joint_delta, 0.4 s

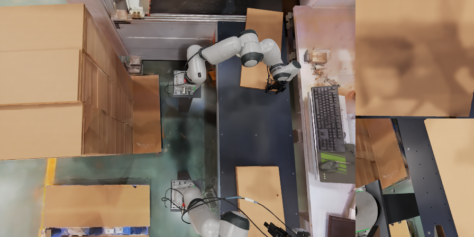R joints 19 8 -39 -104 15 76 -93, 426 -530 343, -44 37 -82, 81 -24 -54, 57. L joints 9 47 -12 -96 -10 140 -75, 666 379 4, -3 -26 -96, 99 -12 0, 81. Camera -114 -91 1513, 0 15 -99, 100 2 0

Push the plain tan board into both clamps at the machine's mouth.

R500500500500500500500501 L527545524579507463526499
